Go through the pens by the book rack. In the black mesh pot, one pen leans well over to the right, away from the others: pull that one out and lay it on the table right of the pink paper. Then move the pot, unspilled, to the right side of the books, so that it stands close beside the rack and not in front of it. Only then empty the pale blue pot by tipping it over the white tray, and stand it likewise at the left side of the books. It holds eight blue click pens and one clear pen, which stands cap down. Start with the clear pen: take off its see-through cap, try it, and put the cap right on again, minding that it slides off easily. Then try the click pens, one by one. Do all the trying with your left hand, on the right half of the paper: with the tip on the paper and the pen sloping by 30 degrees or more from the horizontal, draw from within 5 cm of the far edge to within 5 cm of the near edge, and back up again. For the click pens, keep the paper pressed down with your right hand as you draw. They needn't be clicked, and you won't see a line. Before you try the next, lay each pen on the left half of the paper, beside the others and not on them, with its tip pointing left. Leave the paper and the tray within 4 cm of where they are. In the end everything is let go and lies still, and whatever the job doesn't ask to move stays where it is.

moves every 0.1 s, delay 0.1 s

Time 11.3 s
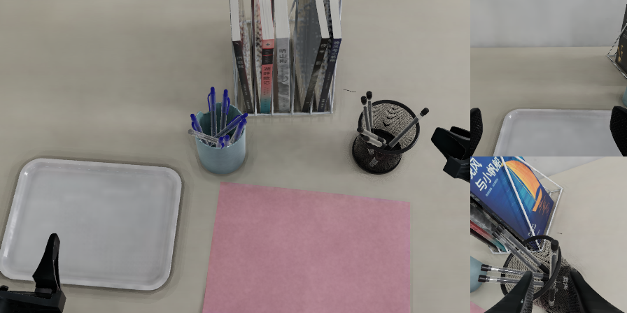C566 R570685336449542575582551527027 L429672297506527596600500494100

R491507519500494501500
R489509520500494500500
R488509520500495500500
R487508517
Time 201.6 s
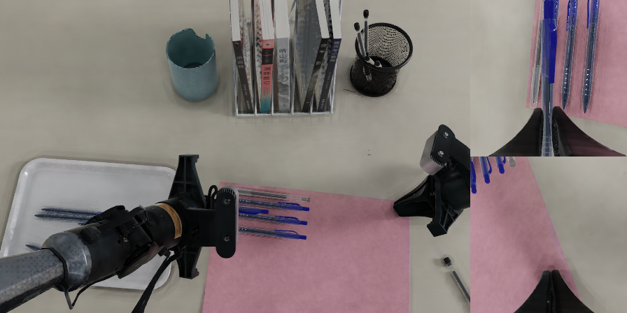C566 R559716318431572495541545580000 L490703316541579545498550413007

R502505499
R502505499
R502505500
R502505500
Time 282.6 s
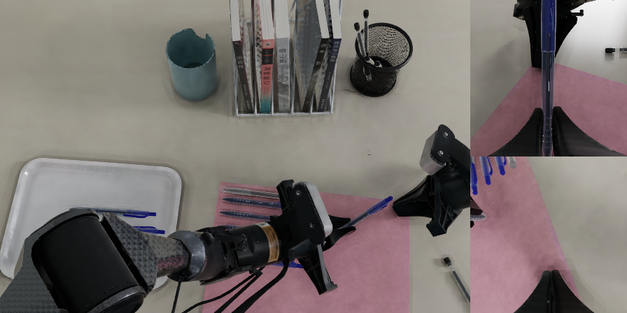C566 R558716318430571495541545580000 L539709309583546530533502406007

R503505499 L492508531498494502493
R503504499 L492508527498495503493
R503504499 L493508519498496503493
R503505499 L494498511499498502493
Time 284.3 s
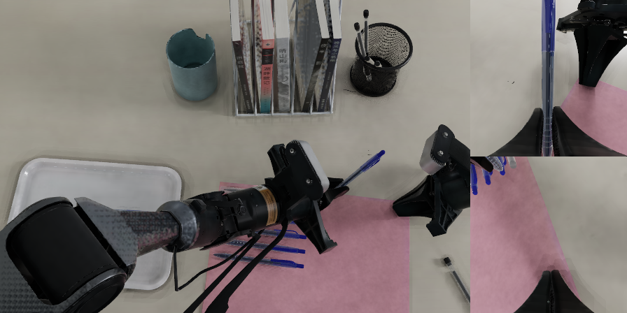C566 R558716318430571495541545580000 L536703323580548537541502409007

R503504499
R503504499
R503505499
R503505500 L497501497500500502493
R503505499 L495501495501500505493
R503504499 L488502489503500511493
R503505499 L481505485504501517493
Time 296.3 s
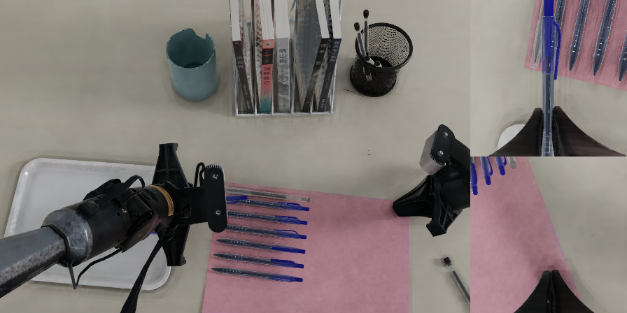C566 R558716318430571495541545579000 L481706319526588539506538408007

R503504499 L516489506505501494493
R503504499 L515489505505501494494
R503505499 L515489505505501494493
R503505499 L516489505504500494493
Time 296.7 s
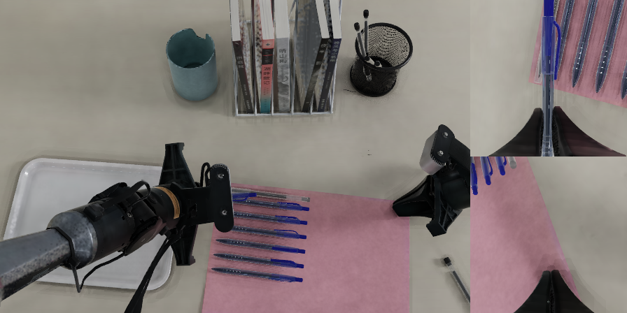C566 R558716318430571495541545579000 L484706320530586541508540409007

R503504499 L515489505504500494493
R503504499 L512489505504501496493
R503504499 L510488506504501497493
R503504499 L508489505504502497493
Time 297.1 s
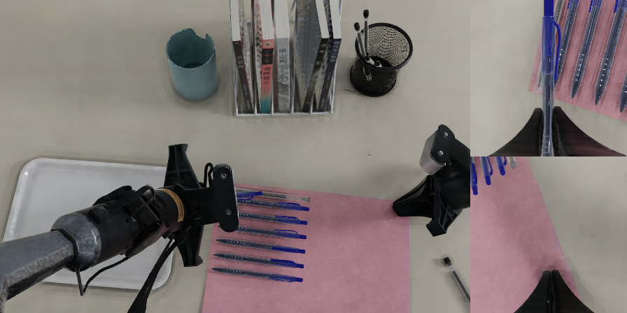C566 R558716318430571495541545579000 L487706320533585542512540409007

R503505499 L508489505504502497493
R503505499 L508489505504502498494
R503504499 L507489505504501498493
R503504499 L507490505503501498493
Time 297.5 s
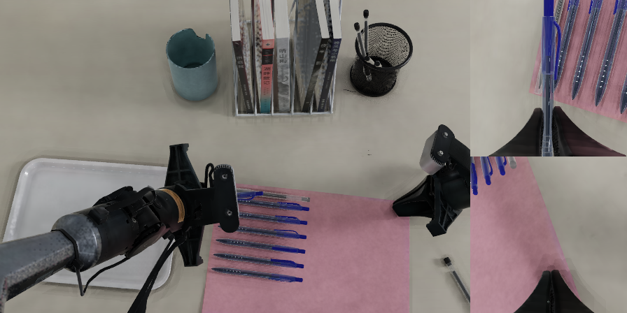C566 R558716318430571495541545579000 L487706320533584542511541409007

R503504499 L506491505503501498494
R503504499 L505492504502501498493
R503505499 L503494502
R503504500 L501497501
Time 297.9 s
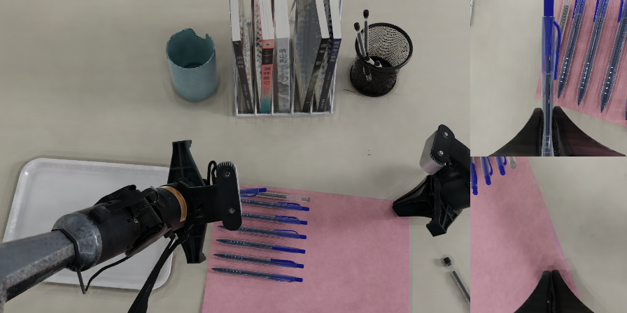C566 R558716318430571495541545579000 L489704321534583544511543410007

R503504499
R503504499
R503505499
R503505499
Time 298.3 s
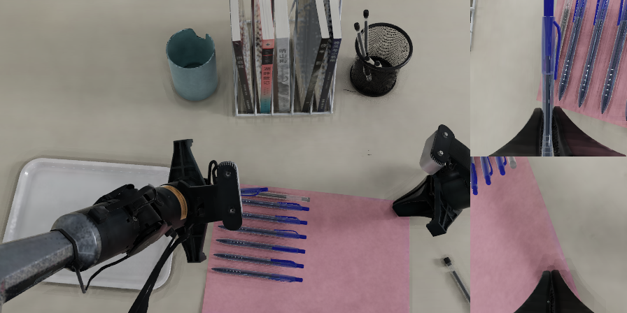C566 R558716318430571495541545579000 L489703321535583544510543410007

R503504499 L506499501500499497493
R503504499 L514499501501498494494
R503504499 L528498502501497488494
R503504499 L538499501500497483493
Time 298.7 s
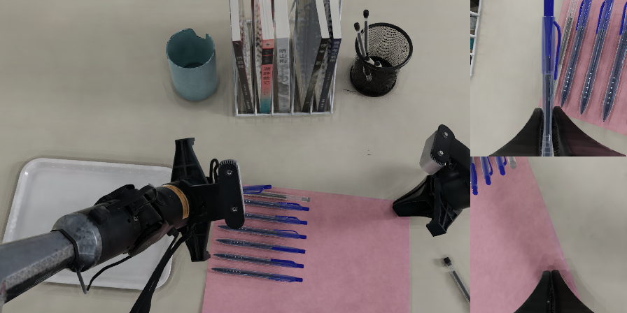C566 R558716318430571495541545579000 L492702321538581545513544411007

R503505499 L532501500499497486494
R503505500 L534501500497497484494
R503504499 L538502500497498483494
R503504499 L532502499497498485493
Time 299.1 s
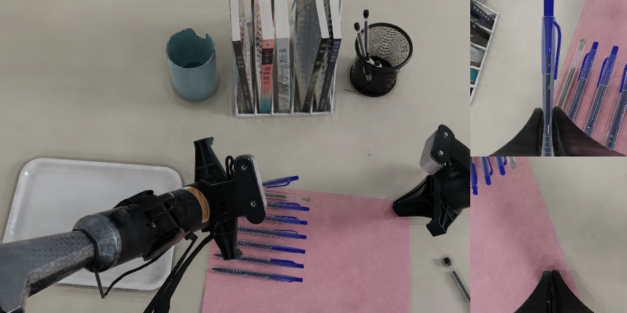C566 R558716318430571495541545579000 L503701322550573547525540412007

R503504499 L535502499496499484494
R503504499 L538501500495498482494
R503505499 L531502499495499486494
R503505499 L533501498495500484494
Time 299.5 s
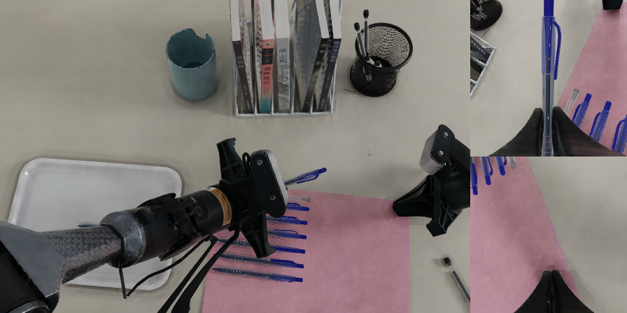C566 R558716318430571495541545579000 L515701323562563546534531411007

R503504499 L537501499493500482493
R503504499 L543501498491500479494
R503504499 L545500497490501477494
R503504499 L538504497491502480494
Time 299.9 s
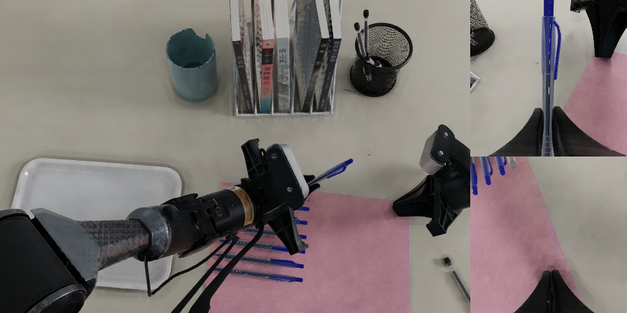C566 R558716318430571495541545579000 L527700323574552543541517410007

R503505499 L531509497492502484494
R503505499 L519515497494501490494
R503504499 L510520497496501495494
R503504499 L504519497
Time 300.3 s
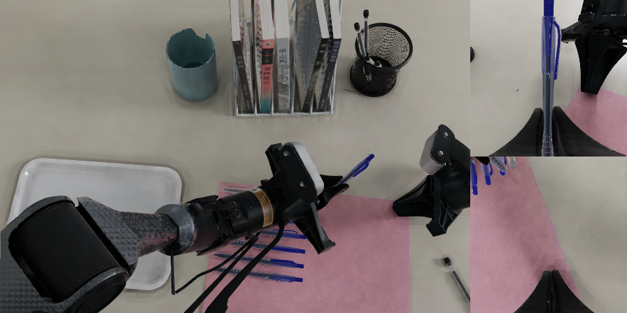C566 R558716318430571495541545579000 L536702323582542539542503409007

R503504499 L502516499
R503504499 L501509497
R503504499 L501504494500501500494
R503504500 L502505479500504500494
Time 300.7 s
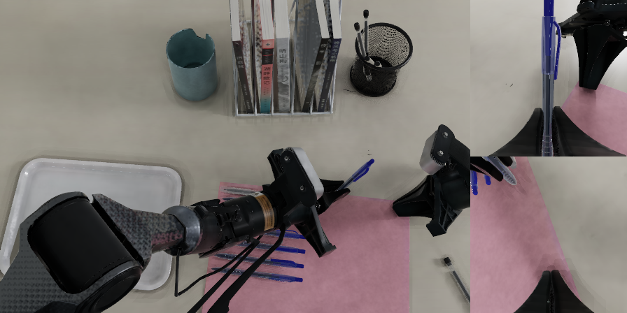C566 R558716318430571495541545579000 L537706323583541538541501409007

R503505499 L503506465500507501494
R503505499 L502506455499508501494
R503504500 L501507452499509502494
R503504499 L499506459499508501494
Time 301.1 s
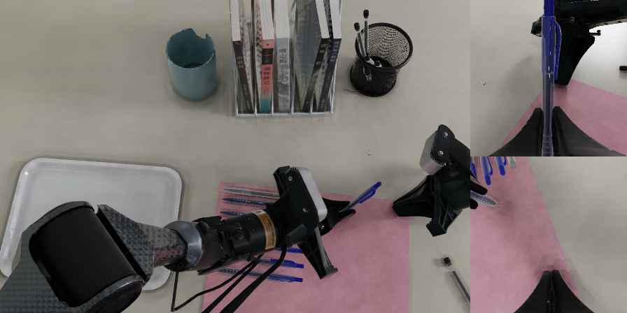C566 R558716318430571495541545579000 L539706313586540532535501406007

R503504499 L497507459499508502494
R503505499 L496506457500509502494
R503505499 L496507459500508502494
R503504499 L494507458500508502494
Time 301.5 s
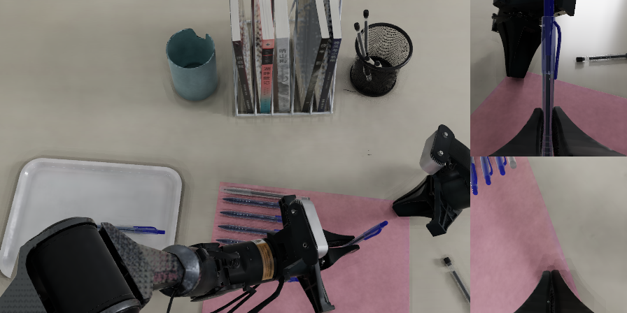C566 R558716318430571495541545579000 L539705302588540525527501404007

R503504499 L492507457499509502494
R503504499 L492507461499508502494
R503504499 L491507460499508502494
R503504499 L489507457500509502494
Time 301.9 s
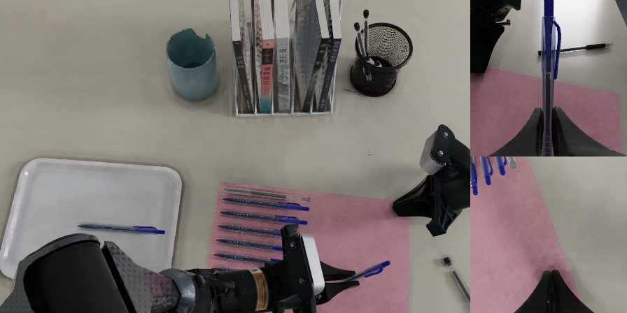C566 R558716318430571495541545579000 L538706289590540517519501402007

R503504499 L492508475500505502494
R503505499 L495508495500501503494
R503505499 L498508519499496503494
R503504499 L501509534499493503494
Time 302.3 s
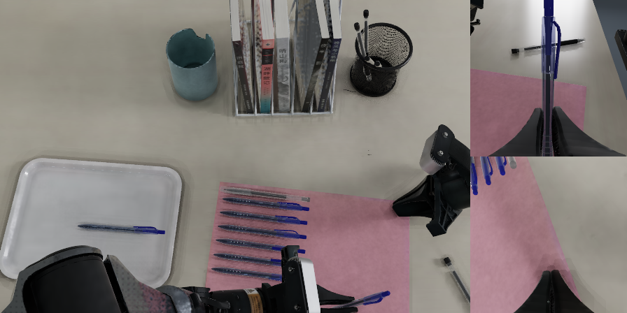C566 R558716318430571495541545579000 L537706281591540512512502401007

R503504499 L501509534499493503494
R503504499 L500510535498492503494
R503504499 L499510537498492503494
R503505499 L499510534498493503494
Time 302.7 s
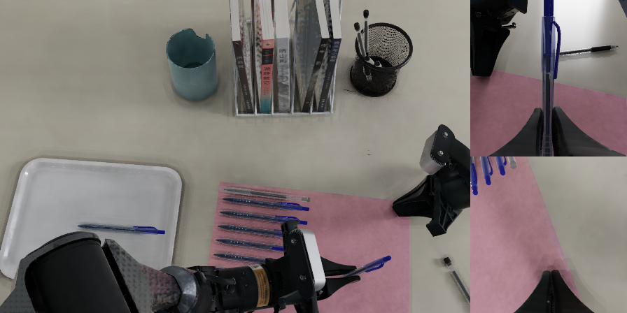C566 R558716318430571495541545579000 L538705292590539520521502402007

R503504500 L498510537498493503494
R503504499 L497510539498492503494
R503504499 L496510535498493503494
R503504499 L494510537498493503494
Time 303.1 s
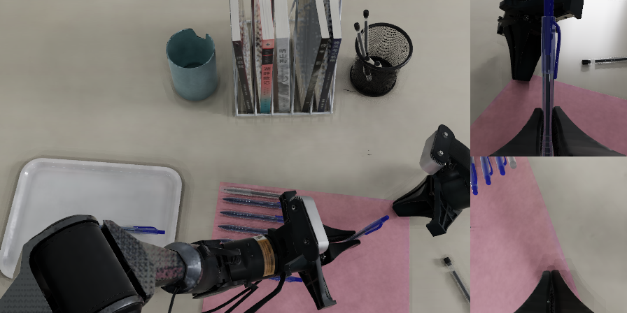C566 R558716318430571495541545579000 L539705303588539527528502404007

R503504499 L493511539498492503494
R503505499 L493510534498493503494
R503505500 L493509530498494503494
R503504499 L493507526498495503494
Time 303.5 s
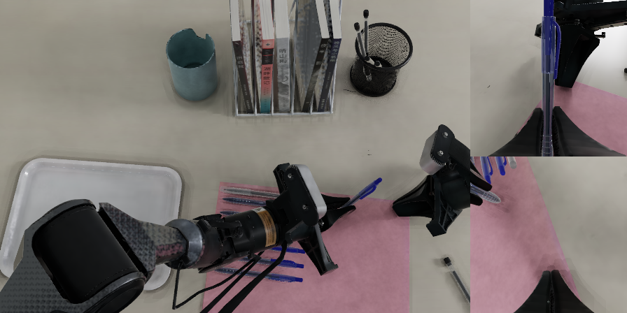C566 R558716318430571495541545579000 L539705316585539535537502407007

R503504499 L494508518498496503494
R503504499 L495499509499498503494
R503504499 L496489503
R503505499 L497485501
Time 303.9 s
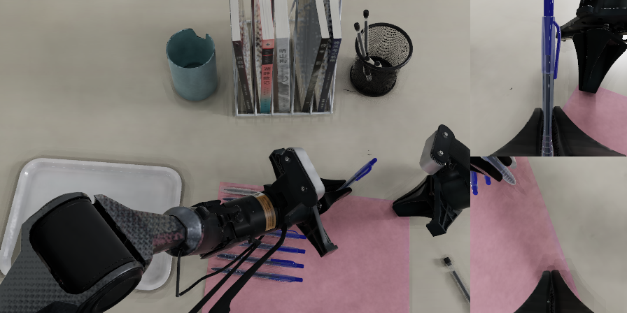C566 R558716318430571495541545579000 L538705323583540539541501409007

R503504500 L497484501
R503504499 L497492501
R503504499 L497499501
R503504500 L497502501
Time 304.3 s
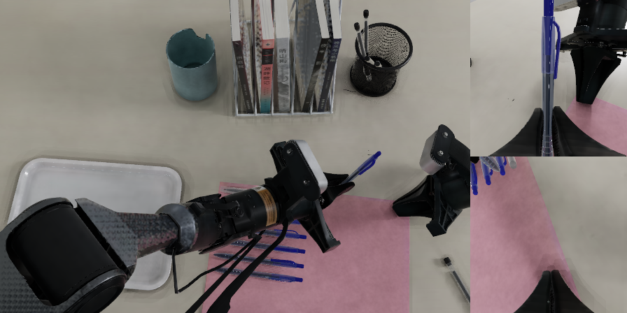C566 R558716318430571495541545579000 L538699323583540538541502409007

R503505499 L497503501
R503505499 L497502501
R503504500 L497502501
R503504499 L498502501
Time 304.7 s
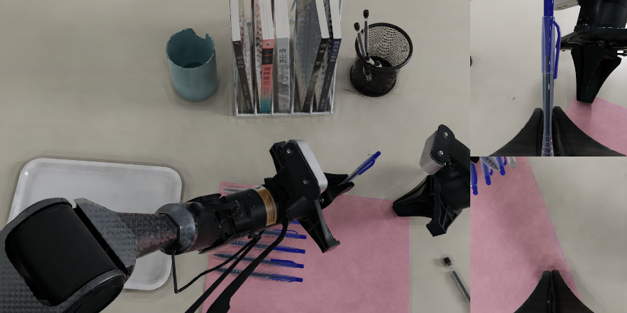C566 R558716318430571495541545579000 L538699323583541538541502409007

R503504499 L498502501
R503504499
R503504500
R503505500
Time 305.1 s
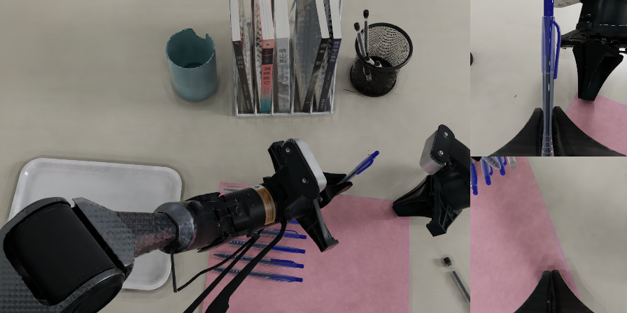C566 R558716318430571495541545579000 L537700323582542538541502409007

R503505499
R503504499
R503504499 L498501497500500502494
R503504499 L496502494500500505494
R503504499 L489504487502500512494
R503504499 L482507482503501518494
R503504500 L479509476503502522494
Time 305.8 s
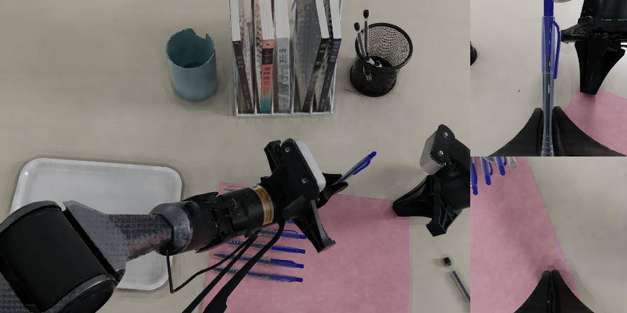C566 R558716318430571495541545579000 L534699322579547539542506409007

R503504500 L477510474503503524494
R503504500 L476510473502504524494
R503505500 L475511472501505525494
R503505499 L474511472499506525494
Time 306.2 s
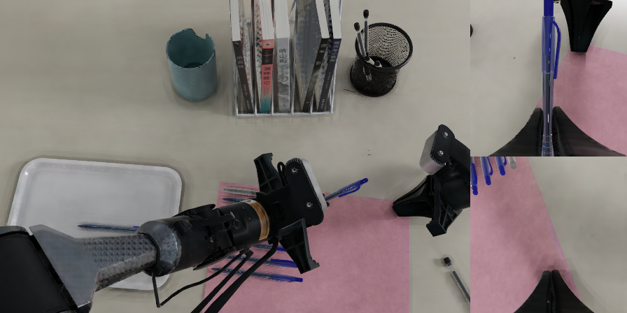C566 R558716318430571495541545579000 L528700316568562539536518409007

R503504499 L474511471498507524494
R503504499 L473511470496508524494
R503504499 L473510470496509523494
R503504499 L474509470494510523494
